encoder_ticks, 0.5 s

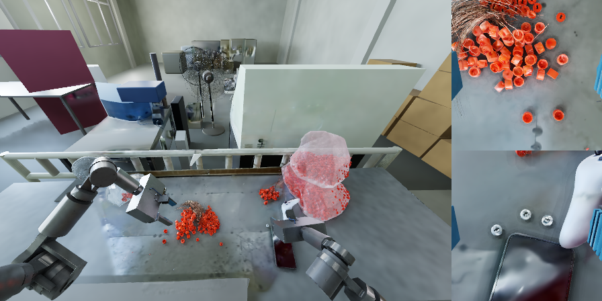R joints 106 -85 45 107 -11 -82 -142, 393 -237 108, 67 9 -74, 14 -99 0, 74. L joints -119 -76 121 -106 -49 102 38, 392 220 155, 5 -44 -90, -100 -9 -1, 74. Torso joints 166. Base. Camera 55 -1 727, 80 0 -61, 1 -100 0
3255,1077,2560,3269,1921,1115,431,74,696,1182,3419,838,1495,3208,2480,74,166,0,0,2048

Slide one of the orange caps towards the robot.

3255,1077,2560,3269,1921,1115,431,74,705,1182,3416,843,1490,3205,2484,74,166,8,1,2048
